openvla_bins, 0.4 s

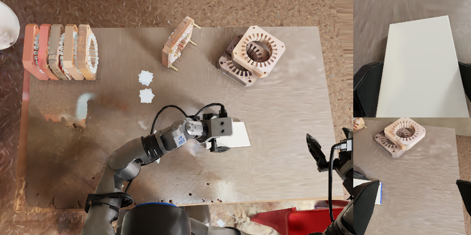R 334 38 637, -17 -66 74, 98 -15 8, 82. L 147 50 858, 75 13 64, 3 97 -23, 76. Camera 860, 5 -20 -98

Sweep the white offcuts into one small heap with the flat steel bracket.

128 128 128 128 128 128 255 104 109 130 130 123 101 191
